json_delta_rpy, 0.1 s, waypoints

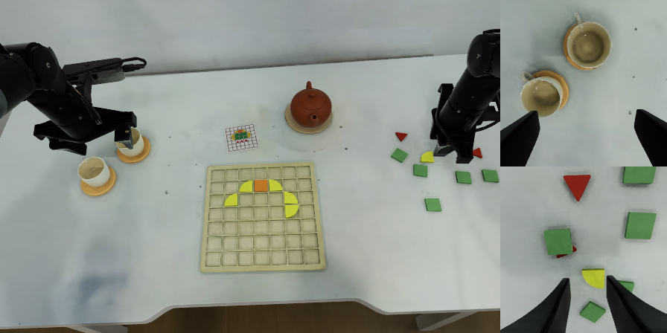R 420 -342 42, 4 0 -100, -99 10 -4, 33. L 411 288 120, 17 -2 -98, 6 -100 3, 83. Camera 20 -2 630, 54 4 -84, -3 -100 -7

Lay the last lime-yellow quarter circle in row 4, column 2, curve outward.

{"right": {"position": {"x": -2.2, "y": 1.3, "z": -5.4}, "rotation": {"roll": 0.9, "pitch": 0.7, "yaw": -0.7}}, "left": {"position": {"x": 0.1, "y": 0.0, "z": -0.1}, "rotation": {"roll": -0.1, "pitch": 0.0, "yaw": 0.2}, "grip": 0.84}}
